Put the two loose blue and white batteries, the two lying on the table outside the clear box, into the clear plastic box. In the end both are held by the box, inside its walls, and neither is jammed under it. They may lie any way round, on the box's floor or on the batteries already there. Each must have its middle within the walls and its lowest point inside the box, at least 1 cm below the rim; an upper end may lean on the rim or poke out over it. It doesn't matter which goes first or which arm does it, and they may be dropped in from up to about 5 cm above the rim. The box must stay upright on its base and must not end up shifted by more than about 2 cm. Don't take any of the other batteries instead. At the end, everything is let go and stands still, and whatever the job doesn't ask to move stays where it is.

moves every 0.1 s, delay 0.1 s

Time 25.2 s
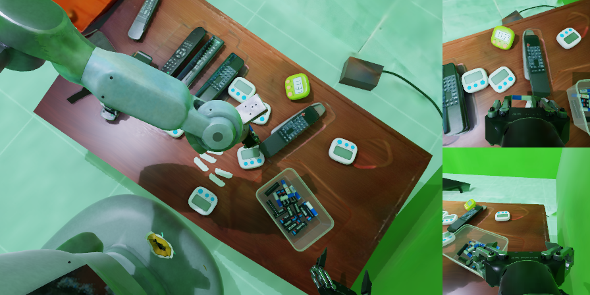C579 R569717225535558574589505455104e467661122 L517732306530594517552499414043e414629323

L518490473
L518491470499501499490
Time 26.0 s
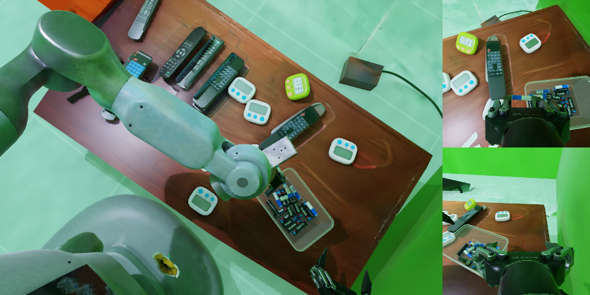C579 R569717225535558574589505455104e467661122 L532726281534593514549495413043e430634315

L515506470
L513511471
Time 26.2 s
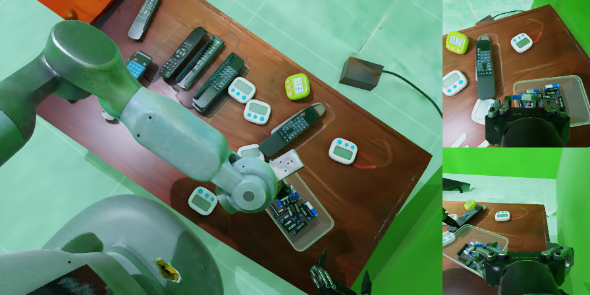C579 R569717225535558574589505455104e467661122 L535726274535593512548493413043e434636312

L511513472500501500490e512519478
L509517475e507520479
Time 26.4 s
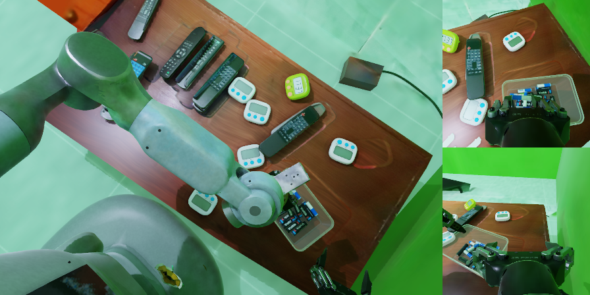C579 R569717225535558574589505455104e467661122 L538728268536593512548493412043e438638308

L506523476498500500490
L504522482
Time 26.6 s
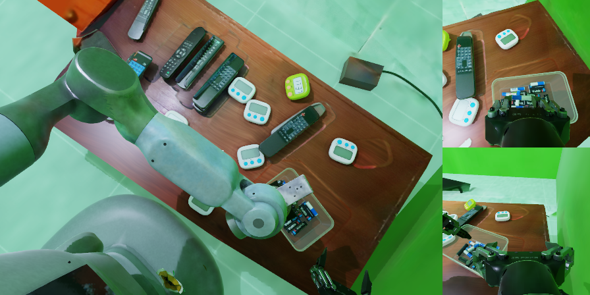C579 R569717225535558574589505455104e467661122 L541731262536593511547492412043e440642304

L500520490
L499511496501500500518
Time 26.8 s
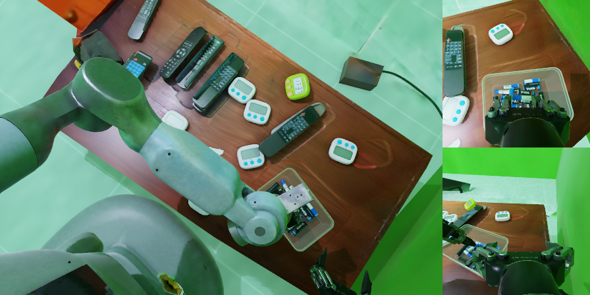C579 R569717225535558574589505455104e467661122 L541735259536593510547491412043e441644301

L498504499500500500518
L499501502500500500515
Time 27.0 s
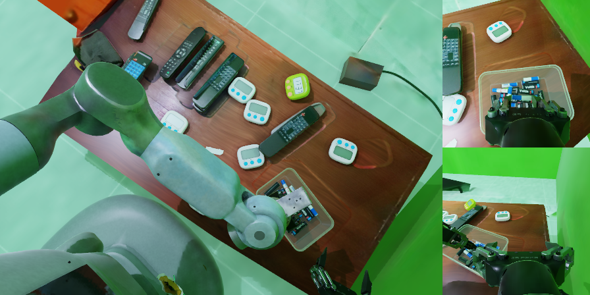C579 R569717225535558574589505455104e467661122 L541737258536593510547492412049e441645300

L499501502500500500505
hold
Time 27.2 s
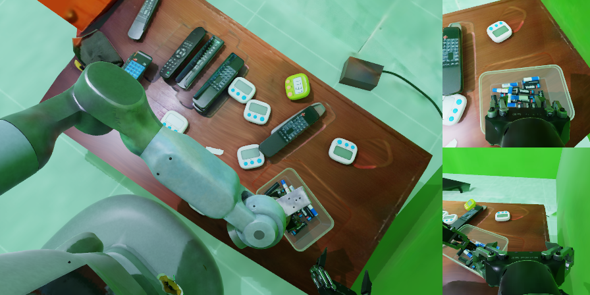C579 R569717225535558574589505455104e467661122 L541737258536593510547491412059e441645300

hold
hold
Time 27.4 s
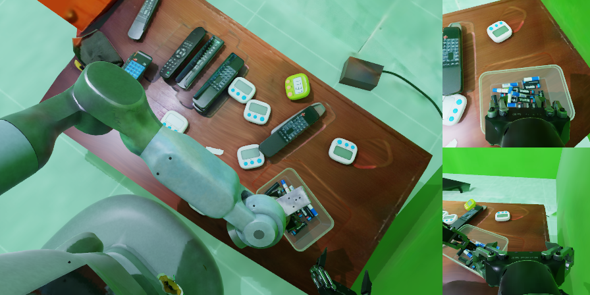C579 R569717225535558574589505455104e467661122 L541737258536593510547491412059e441645300

L499489500
L499477500
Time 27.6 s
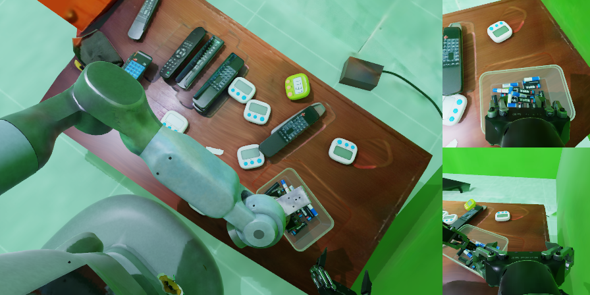C579 R569717225535558574589505455104e467661122 L541737258536593510547492412059e441645300

L498462498e495497507
L495454497e494496508
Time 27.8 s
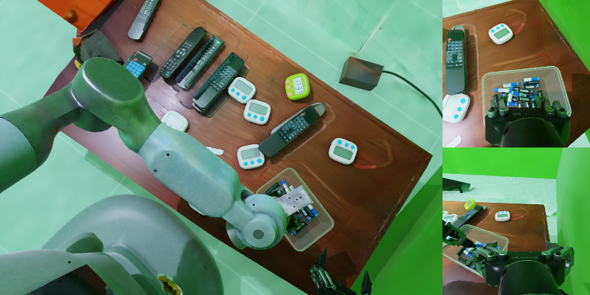C579 R569717225535558574589505455104e467661122 L540731259536593511547492412059e440644302

L492457493
L491461494
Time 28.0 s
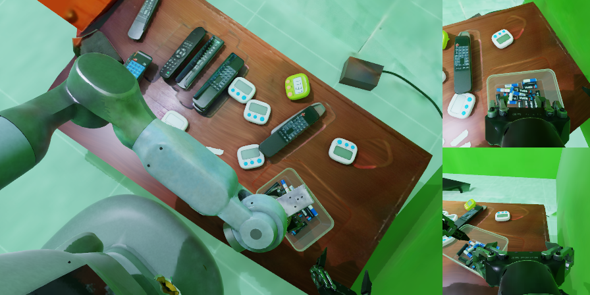C579 R569717225535558574589505455104e467661122 L538723258536593511547492412059e439643303

L494478497
L500492498
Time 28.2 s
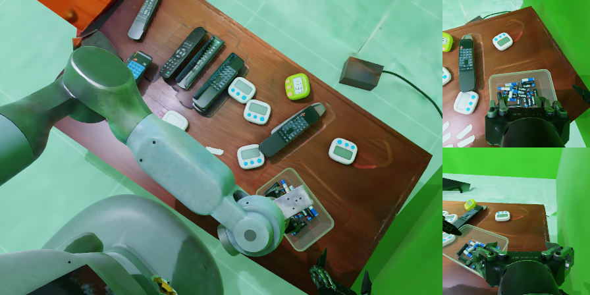C579 R569717225535558574589505455104e467661122 L536716257536593510547492412059e438642305

hold
hold
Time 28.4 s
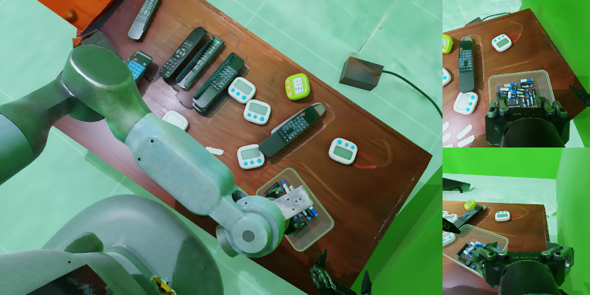C579 R569717225535558574589505455104e467661122 L536715257537593510546491412059e438641305

hold
hold
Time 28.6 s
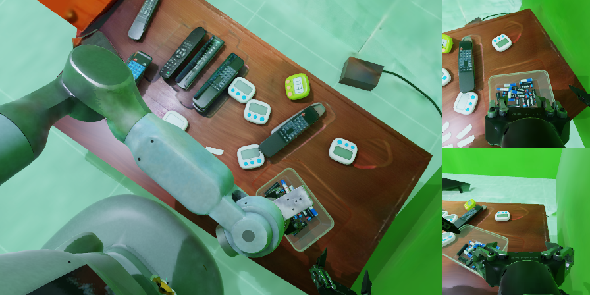C579 R569717225535558574589505455104e467661122 L536715257537593510546491412059e438641305

hold
hold
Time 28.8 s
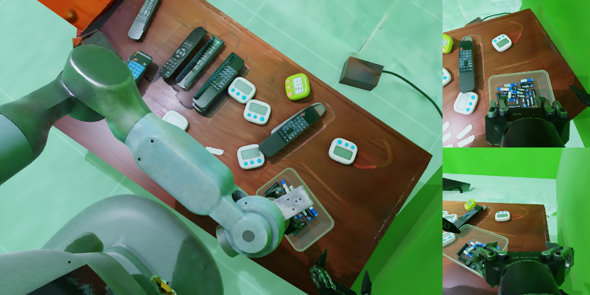C579 R569717225535558574589505455104e467661122 L536715257537593510546491412059e438641305

hold
hold
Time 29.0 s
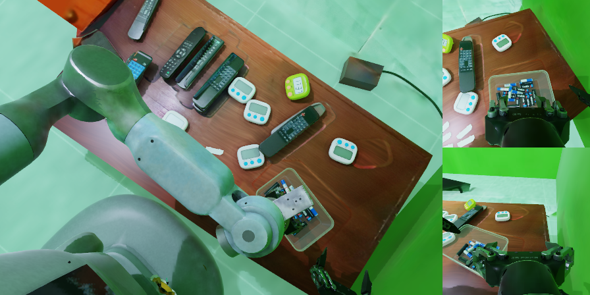C579 R569717225535558574589505455104e467661122 L536715257537593510546491412059e438641305

hold
hold
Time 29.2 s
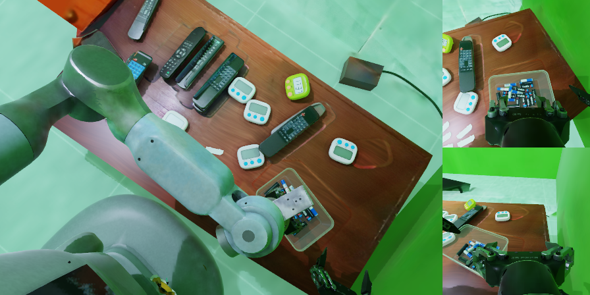C579 R569717225535558574589505455104e467661122 L536715257537593510546491412059e438641305

hold
hold
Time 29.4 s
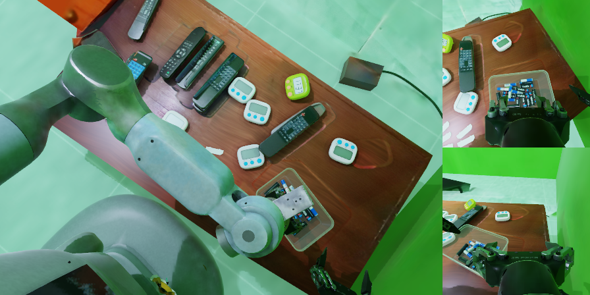C579 R569717225535558574589505455104e467661122 L536715257536593510546491412059e438641305

done
